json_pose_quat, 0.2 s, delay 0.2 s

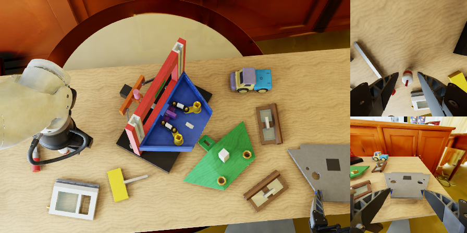R 181 -338 98, 89 -12 -44, -13 -99 0, 79. L 360 225 98, -12 5 -99, -44 -90 1, 43. Camera 110 14 1064, 29 -4 -96, -12 -99 0
{"right": {"position": [0.181, -0.338, 0.098], "rotation": [0.036, 0.847, -0.057, 0.527], "gripper": 0.079}, "left": {"position": [0.360, 0.225, 0.098], "rotation": [0.011, -0.972, 0.226, 0.063], "gripper": 0.043}}

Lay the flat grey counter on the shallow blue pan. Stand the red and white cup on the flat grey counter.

{"right": {"position": [0.180, -0.337, 0.097], "rotation": [0.036, 0.845, -0.057, 0.530], "gripper": 0.025}, "left": {"position": [0.359, 0.225, 0.098], "rotation": [0.013, -0.972, 0.228, 0.063], "gripper": 0.000}}
